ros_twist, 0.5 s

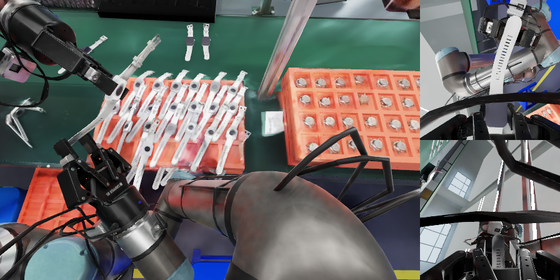R 210 229 372, 72 54 43, -61 19 77, 43. L 282 152 427, -56 -80 -21, 40 -3 -92, 36. Camera 75 -5 710, 39 1 -92, 1 -100 -1

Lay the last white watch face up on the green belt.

right_twist: {linear: {x: 0.000, y: 0.000, z: 0.000}, angular: {x: 0.00, y: 0.00, z: 0.00}}
right_gripper: {position: 0.048}
left_twist: {linear: {x: 0.040, y: 0.004, z: -0.028}, angular: {x: 0.15, y: 0.02, z: -0.08}}
left_gripper: {position: 0.000}
